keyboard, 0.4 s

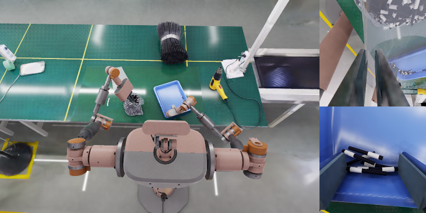R 81 1332 648, -20 93 31, 93 8 36, 54. L -211 1182 676, 40 88 -27, 39 10 92, 8. Camera 1354, -1 88 47, 100 1 0

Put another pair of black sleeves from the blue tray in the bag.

R> d2 f1 w1 x27 L> x5
